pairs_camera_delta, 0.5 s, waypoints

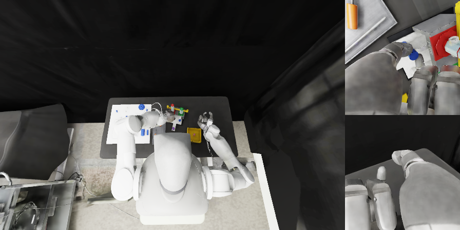R 287 -19 1159, 27 -91 32, 72 -3 -69, 24, tips -40 -79 197, -38 -108 196, -19 -77 100, 0 -79 94, 19 -84 81. L -28 19 1269, -11 -16 98, 98 -19 7, 11, tips -38 88 191, -38 108 194, -17 76 101, 2 78 95, 22 81 85. Camera 1268, -1 -37 -93

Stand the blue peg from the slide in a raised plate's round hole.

R: position x=+0 y=+0 z=+0 rotation rx=-0.1 ry=-0.1 rz=+0.1 grip=+2 thumb thumb_x=+0 thumb_y=-1 thumb_z=+0 index index_x=+0 index_y=+1 index_z=-1 ring ring_x=+0 ring_y=+0 ring_z=+0 | L: position x=-7 y=+0 z=+0 rotation rx=+0.1 ry=+0.1 rz=-0.1 grip=-11 thumb thumb_x=+0 thumb_y=+0 thumb_z=+0
